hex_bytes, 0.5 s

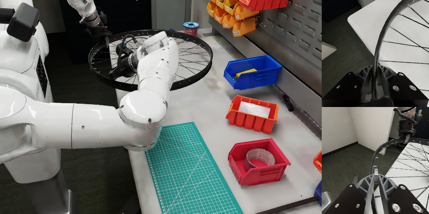R -178 539 933, -63 57 53, 62 -4 78, 8. L -283 585 1293, 18 92 35, 89 -1 -45, 12. Camera 653, 0 60 80, 100 0 0

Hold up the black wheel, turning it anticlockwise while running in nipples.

8707F98567F84037B0FFF7EC80D8027EE7F4804FFF
